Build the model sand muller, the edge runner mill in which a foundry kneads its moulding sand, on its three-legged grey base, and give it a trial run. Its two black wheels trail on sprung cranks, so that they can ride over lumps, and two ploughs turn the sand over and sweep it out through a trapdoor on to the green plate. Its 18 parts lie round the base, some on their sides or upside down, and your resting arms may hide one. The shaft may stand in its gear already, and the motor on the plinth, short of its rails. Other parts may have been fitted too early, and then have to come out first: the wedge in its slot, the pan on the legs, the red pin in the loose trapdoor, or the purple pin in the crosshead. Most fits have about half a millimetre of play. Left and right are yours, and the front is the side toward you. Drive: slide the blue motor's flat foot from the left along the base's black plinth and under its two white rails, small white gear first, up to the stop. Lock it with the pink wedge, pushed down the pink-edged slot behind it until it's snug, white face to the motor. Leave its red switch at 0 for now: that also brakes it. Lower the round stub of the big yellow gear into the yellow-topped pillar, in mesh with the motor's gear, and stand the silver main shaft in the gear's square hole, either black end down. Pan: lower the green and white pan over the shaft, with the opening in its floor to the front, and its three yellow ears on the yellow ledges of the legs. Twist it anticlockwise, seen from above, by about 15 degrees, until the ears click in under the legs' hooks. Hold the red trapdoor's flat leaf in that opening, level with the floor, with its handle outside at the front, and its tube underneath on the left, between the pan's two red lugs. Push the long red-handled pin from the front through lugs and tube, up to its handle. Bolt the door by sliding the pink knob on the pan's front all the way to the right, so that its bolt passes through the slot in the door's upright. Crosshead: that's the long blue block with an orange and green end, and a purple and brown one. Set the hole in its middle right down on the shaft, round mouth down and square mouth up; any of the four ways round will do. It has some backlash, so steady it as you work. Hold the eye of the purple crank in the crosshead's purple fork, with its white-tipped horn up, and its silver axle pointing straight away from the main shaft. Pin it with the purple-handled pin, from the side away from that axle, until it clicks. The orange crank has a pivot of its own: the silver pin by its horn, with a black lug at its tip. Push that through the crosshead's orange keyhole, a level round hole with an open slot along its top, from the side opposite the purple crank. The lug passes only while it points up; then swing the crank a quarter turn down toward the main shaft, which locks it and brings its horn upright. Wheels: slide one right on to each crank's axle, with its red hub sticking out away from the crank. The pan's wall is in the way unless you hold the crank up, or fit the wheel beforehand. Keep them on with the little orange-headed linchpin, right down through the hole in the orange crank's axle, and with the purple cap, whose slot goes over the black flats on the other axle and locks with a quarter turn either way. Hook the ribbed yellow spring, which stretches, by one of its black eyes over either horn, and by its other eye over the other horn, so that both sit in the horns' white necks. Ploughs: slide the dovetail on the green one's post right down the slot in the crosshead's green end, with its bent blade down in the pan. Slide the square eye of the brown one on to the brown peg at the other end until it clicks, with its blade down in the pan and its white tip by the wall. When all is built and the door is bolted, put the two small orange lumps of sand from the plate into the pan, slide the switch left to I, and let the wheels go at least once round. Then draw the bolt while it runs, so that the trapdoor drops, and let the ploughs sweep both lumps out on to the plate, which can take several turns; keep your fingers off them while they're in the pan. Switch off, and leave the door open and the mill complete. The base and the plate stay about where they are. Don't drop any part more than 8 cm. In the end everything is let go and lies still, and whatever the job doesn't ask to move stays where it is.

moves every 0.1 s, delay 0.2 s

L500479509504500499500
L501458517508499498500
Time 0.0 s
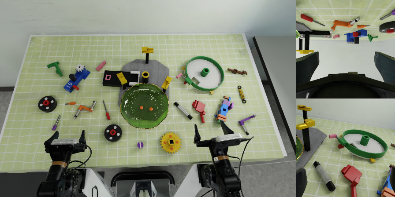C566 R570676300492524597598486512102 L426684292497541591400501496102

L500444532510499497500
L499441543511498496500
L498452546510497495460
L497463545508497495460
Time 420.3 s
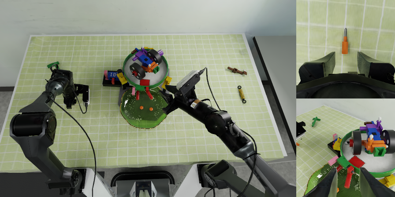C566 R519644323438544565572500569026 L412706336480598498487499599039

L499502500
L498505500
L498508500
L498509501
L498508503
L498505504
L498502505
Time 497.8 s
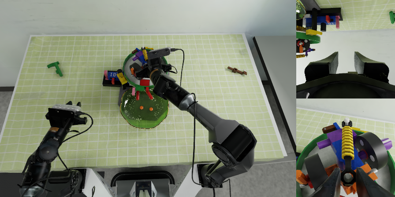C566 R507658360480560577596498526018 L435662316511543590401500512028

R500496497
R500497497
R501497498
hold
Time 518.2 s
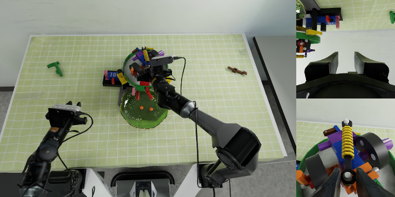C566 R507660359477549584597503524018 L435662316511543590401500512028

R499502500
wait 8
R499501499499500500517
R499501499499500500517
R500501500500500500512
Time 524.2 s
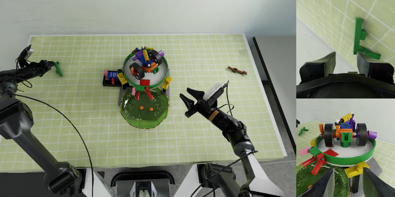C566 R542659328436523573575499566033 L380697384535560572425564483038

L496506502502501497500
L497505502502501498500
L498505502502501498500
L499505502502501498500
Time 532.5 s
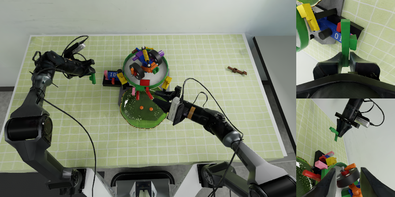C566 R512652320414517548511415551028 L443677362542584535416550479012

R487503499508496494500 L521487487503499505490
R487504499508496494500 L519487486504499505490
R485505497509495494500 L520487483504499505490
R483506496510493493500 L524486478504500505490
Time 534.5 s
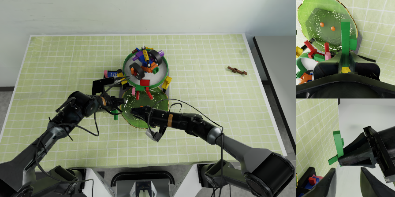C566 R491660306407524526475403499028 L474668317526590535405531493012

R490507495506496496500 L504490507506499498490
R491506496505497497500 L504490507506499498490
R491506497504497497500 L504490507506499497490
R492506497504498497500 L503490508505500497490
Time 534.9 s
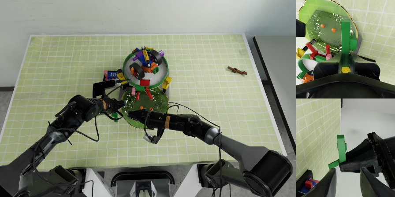C566 R488661303406526523472404491028 L474668315526589537405530494012

R492506497504498497500 L503492506504500498490
R493505498503498497500 L501495504
R495504500 L501496503
R497503502 L501496502
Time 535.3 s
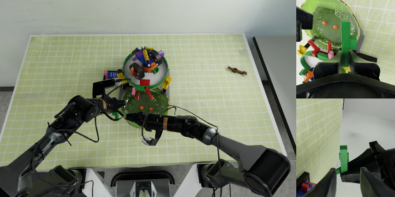C566 R486663301406527521470406485028 L475667317527588540405532495012

R497503502 L501497502
R497503501 L500498501
R497503501
R498502501
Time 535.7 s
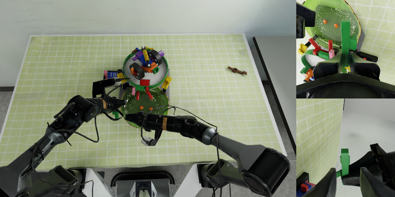C566 R486663301406527521470406485028 L475666317527587541405532495012

hold
hold
hold
hold
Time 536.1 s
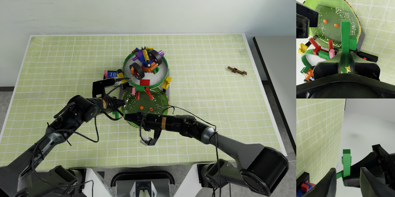C566 R485663302406528520469406484028 L475666317527587541405532495012

R493503500
R486505501
R488504502
R488502504
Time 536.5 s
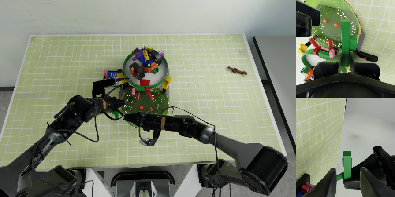C566 R484664301406529519468406485028 L475666317528587541405532495012

R488501504500501500500
R488501505
R492501504
R494501504
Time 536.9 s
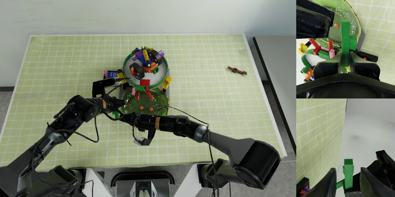C566 R480666302406529519468406485028 L475666317528587541405532495012

R494501503
R493500503
R492500504
R493500504
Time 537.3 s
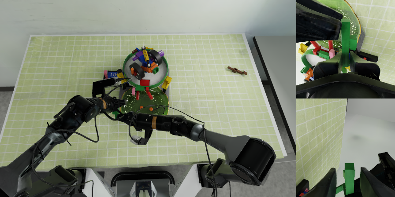C566 R477667302406530519467407486028 L475666317528587541405532495012

R496500503
R498499502
R500498502
R500498501
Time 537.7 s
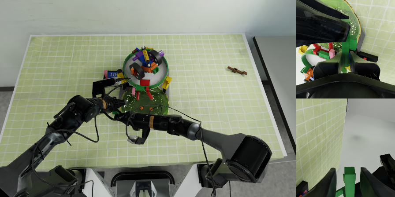C566 R475667303406530519467407486028 L475666317528587541405532495012

R500498501
R500498501
R500498501
hold
R500499500500500501472
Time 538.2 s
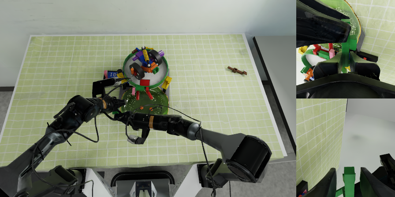C566 R475667303407529520468407486028 L475666317528587541405532495012

R500499500500500501472
R500499500500499500487
R500500499500499500489
R500500499499499500489
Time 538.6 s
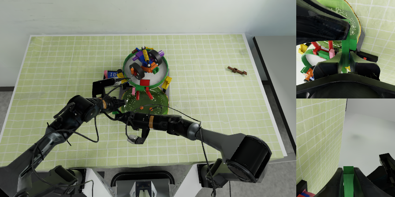C566 R475667303406529520468406485012 L475666317528587541405532495012

R500500499500499500489
hold
hold
hold
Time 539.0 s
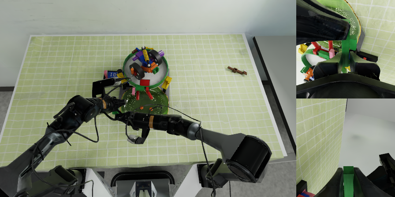C566 R475667303406529520468407485012 L475666317528587541406532495012

hold
L500500500500500500514
L500500500500500500512
L500500500500500500509
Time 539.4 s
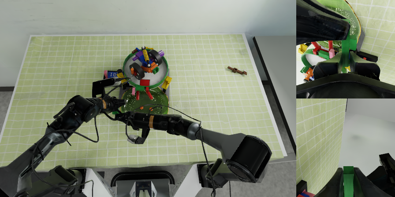C566 R475667303406529520468407485012 L475666317528587541406532495013

hold
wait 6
L496489494
L492477488
L486471486501501500500
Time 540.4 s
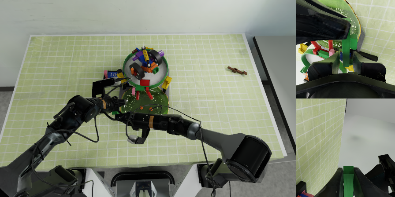C566 R475667303406529519468406485012 L475665317528587541406533495023

L482470486502502500500
L476475493507504500500
L472479498511506500500
R506491510494505503490 L470484503516506500500
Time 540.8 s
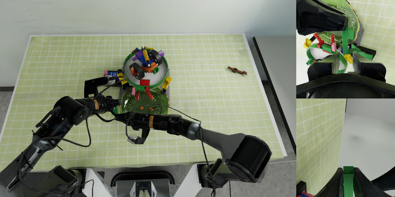C566 R475667303406529519468406485012 L470655314529585544406533497023

R512482521489510506490 L469489506519506501500
R511482520490509506490 L479494505514504501500
R513475523490510507490 L480494505515503502500
R516471525489511508490 L477493505516502503500
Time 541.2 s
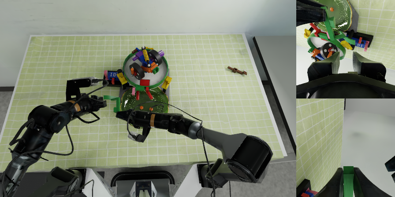C566 R476665306407528522470405494012 L459649315530576557405531509023

R514475521491509507490 L481495504513502503500
R516474522490510508490 L481495504515502505500
R519472524489511508490 L478496503517501506500
R516475520491509507490 L482498503513500505500
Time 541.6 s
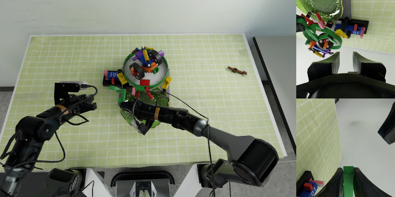C566 R480659313408524529477403509012 L452646316529567569404525516023

R518473520491509508490 L481500503514499506500
R521471522490510509490 L479502503515498506500
R519475518492509508490 L483503502513499505500
R521473519491510509490 L482511502513498506500
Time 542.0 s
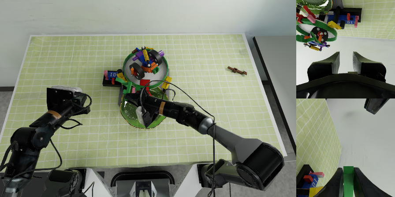C566 R485652320409521536487403522012 L445645316524557579403515519023

R524471520490511510490 L480519501513496507500
R520474517492509509490 L483519501511496506500
R519475515493508508490 L486526500506495504500
R520476514493508508490 L489533499502495501500
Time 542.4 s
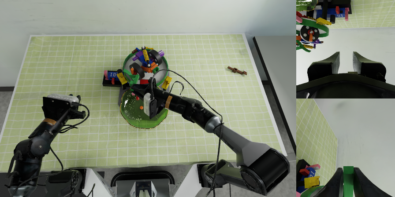C566 R491645326412517544499406535012 L439649316518546587402503519023

R522475515492509509490 L489541498500494500500
R517480511494507507490 L493532498500496500500
R521477513493508509490 L496517499
R528473516491510511490 L499506500
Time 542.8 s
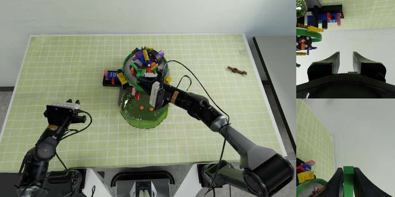C566 R497639331414514550511411543012 L435659316512544589401499514023

R523477513493509509490 L500503500
R525476512492509510490 L500504499
R529475513490510512490 L500505499
R535474515488512515490 L500505499
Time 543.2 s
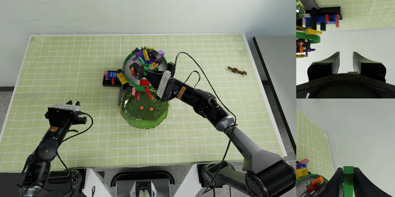C566 R503634336418510556524417550012 L434661316511542590401498513023

R537474515487513516490 L499504499
R536478513487512516490 L500502500
R536480512487512516490
R534487511486511516490
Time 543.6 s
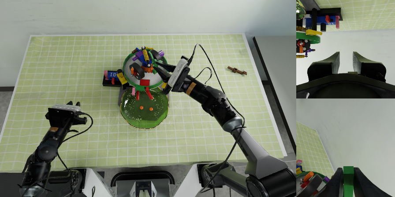C566 R513627341424507564542430558012 L434662316511543590401500512023

R533491511486510516490
R531500510485509515490
R528506509484508515490
R522518506482506513490
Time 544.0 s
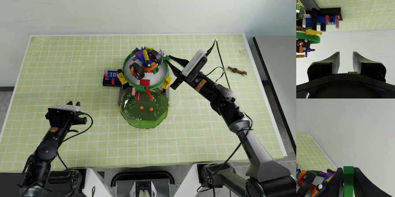C566 R524625345431507572560450562012 L434662316511543590401500512023

R517530504480504512490
R512539503480503510490
R508541502482502508490
R506536501485501506490
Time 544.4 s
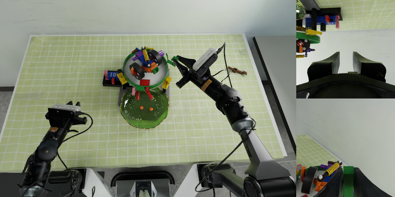C566 R530631347435512575571473566012 L434662316511543590401500512023

R504523500490500504490
R503518499492500503490
R503517499493500503490
R503518499493501503490
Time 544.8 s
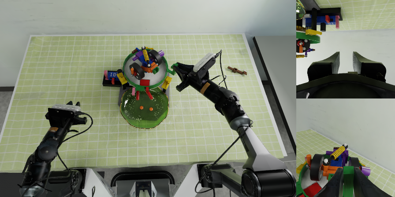C566 R532641348435519573572489568012 L434662316511543590401500512023

R504516499493501502490
R503513499494501502490
R503511499495501502490
R503512499495500502490
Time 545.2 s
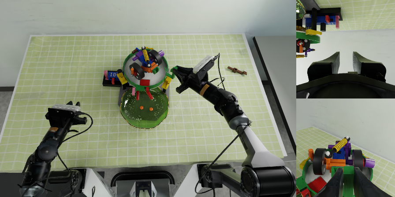C566 R532646347434523572573495568012 L434662316511543590401500512023

R503512499495500502490
R503511499496500502490
R502508499
R502505499
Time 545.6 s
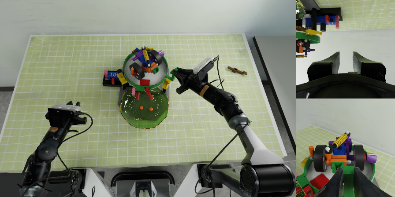C566 R533649347434524571573500568012 L434662316511543590401500512023

R502502500
R502501500
R502501500
R502502500
R502501500
hold
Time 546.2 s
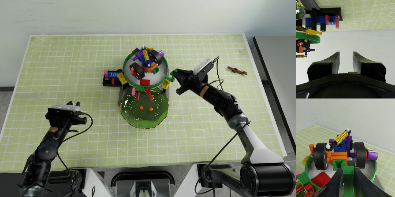C566 R533650347433525570573502568012 L434662316511543590401500512023

hold
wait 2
R494503505
R489505511
R486506516500499499490
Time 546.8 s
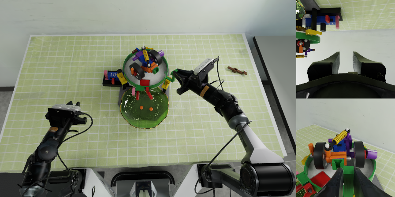C566 R533651347434525570573502568012 L434662316511543590401500512023

R485503519
R484502518
R483502517503500499490
R483501514
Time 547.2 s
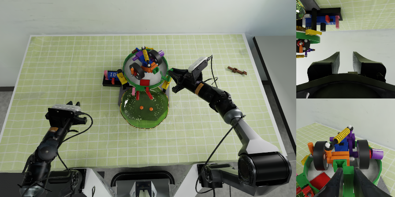C566 R529654351432527569572504569012 L434662316511543590401500512023

R484498512
R487497510
R492496507
R493495506
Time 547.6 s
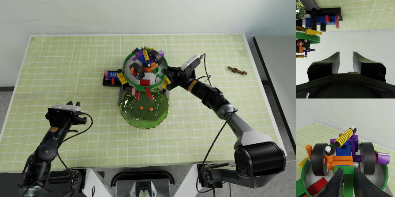C566 R523656354432527568571503570012 L434662316511543590401500512023

R493495506
R492495507
R491495507
R491495507
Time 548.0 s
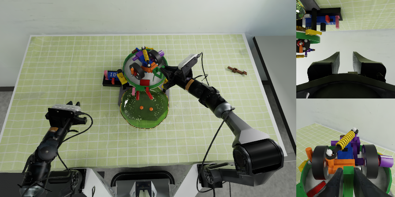C566 R521656355432527569572503570012 L434662316511543590401500512023

R493495505
R496495504
R498495503
R498495503
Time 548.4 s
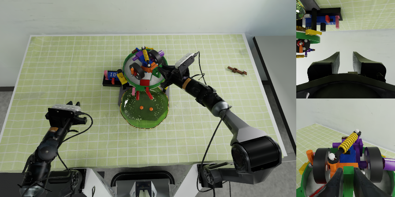C566 R518656356432527568572503570012 L434662316511543590401500512023

R499495503
R499495503
R499496503
R500497502
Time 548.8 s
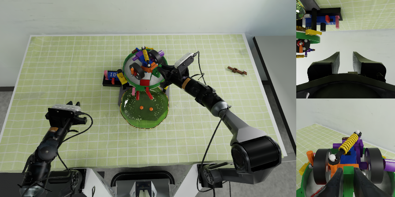C566 R518656356433526569572503569012 L434662316511543590401500512023

hold
hold
hold
hold
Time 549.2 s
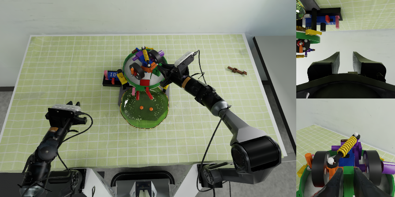C566 R518655357433526570572502569012 L434662316511543590401500512023

R497502500
R495504501
R495503501
R498502501
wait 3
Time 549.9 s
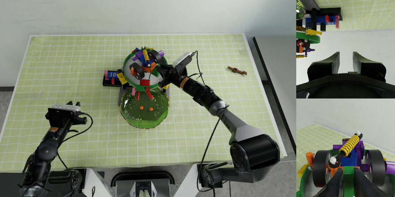C566 R516656357433526569572501569012 L434662316511543590401500512023

R499501500
R499503500
R500505500
R500507500
R499510500
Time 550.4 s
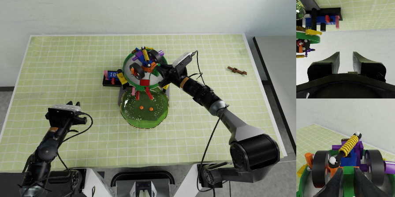C566 R517656357433526570572501569012 L434662316511543590401500512023

R499512499
R499512499
R500500500500500500490
hold
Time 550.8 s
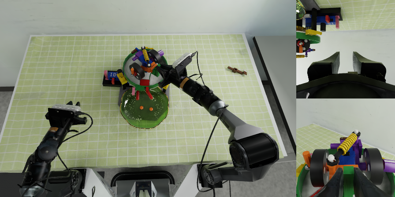C566 R517657358433525570573500569012 L434662316511543590401500512023

hold
hold
R501504500
R501507500
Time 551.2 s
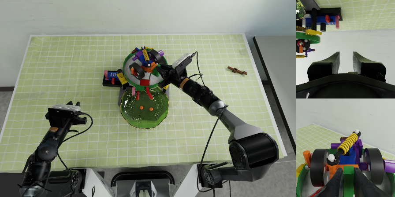C566 R517657358433525570573500569012 L434662316511543590401500512023

R501508500
R500511500
R500514500
R500515500498499500490
R501517500497499500490
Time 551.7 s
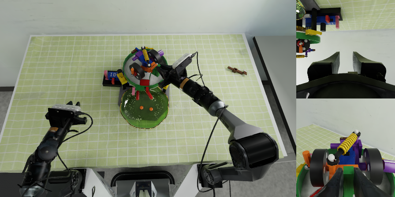C566 R517658358433524571573499569012 L434662316511543590401500512023

R502519500495500499490
R502521500495500499490
R502523500494501498490
R503526500494501497490
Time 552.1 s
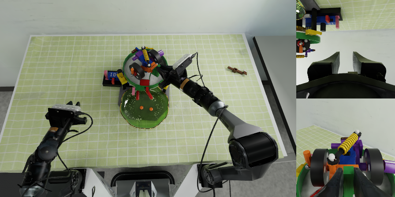C566 R517658357433523570572499569012 L434662316511543590401500512023

R503528500493501497490
R503527500493501497490
R503526500493501498490
R503517499495501498490
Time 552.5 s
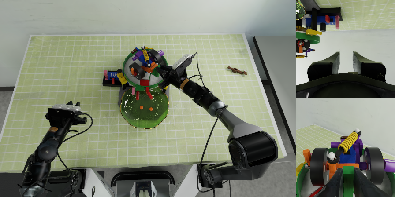C566 R517660358433525570572500569012 L434662316511543590401500512023

R503515499496501498490
R503515499496501499490
R503515499496501498490
R503515499496501498490
R503515499496501498490
R502507499498500499490
R500499500500500501490
R500500500500500501516
R500501499500500500516
R500501499500500500512
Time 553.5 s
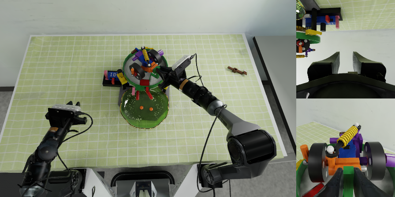C566 R517661358433526570572500569013 L434662316511543590401500512023

hold
hold
hold
hold
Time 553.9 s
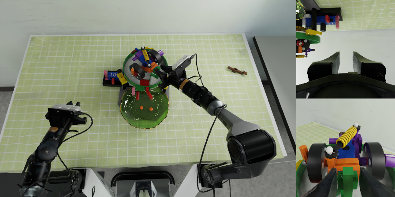C566 R517661358433526570572500569026 L434662316511543590401500512023

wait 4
R508499491
R515496483
R526492480501501499500
R533488481502501498500
R536490497504505494500
R536493512505508491500
